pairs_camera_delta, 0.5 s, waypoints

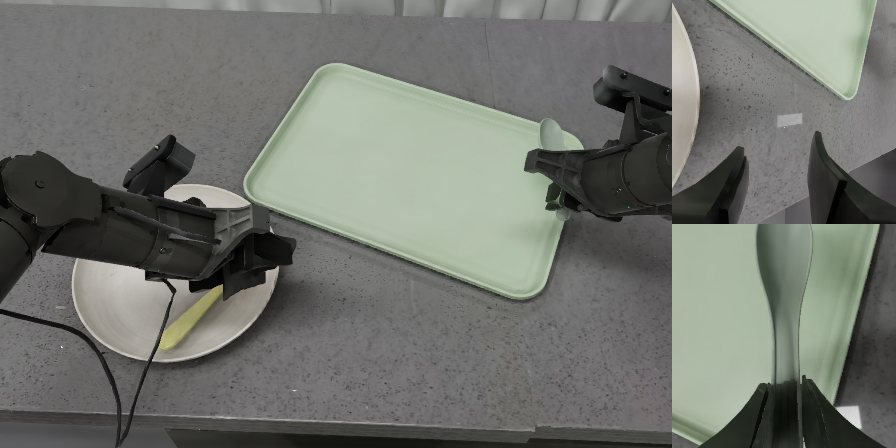R 237 -31 677, -22 10 97, 94 28 19, 15. L -64 33 608, 70 19 69, 71 -33 -63, 35. Camera 638, 0 -57 -82

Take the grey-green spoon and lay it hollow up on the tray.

R: position x=+9 y=-2 z=+30 rotation rx=+3.2 ry=+9.4 rz=-2.9 grip=-4 | L: position x=-15 y=+6 z=+5 rotation rx=+6.4 ry=-3.0 rz=+7.6 grip=+1
